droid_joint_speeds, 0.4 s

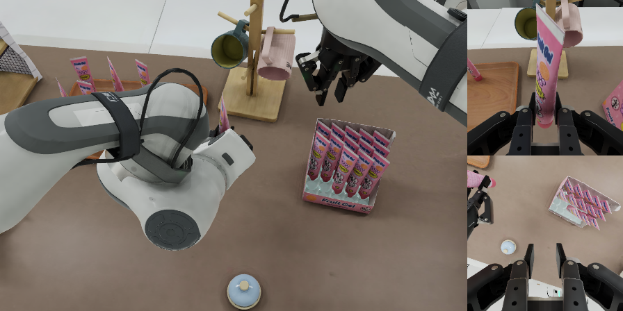R joints 67 4 -35 -86 3 91 13, 478 -91 356, 1 3 -100, 35 -94 -3, 30. L joints -28 -7 -16 -136 101 152 -123, 515 87 188, 86 -7 -50, -7 -100 1, 24. Camera 2 2 851, 57 7 -82, 12 -99 -1

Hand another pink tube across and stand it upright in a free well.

[0.04, 0.17, 0.03, 0.25, 0.11, -0.12, 0.37, 0.66, -0.10, 0.00, -0.10, 0.07, -0.19, -0.06, 0.14, 1.00]
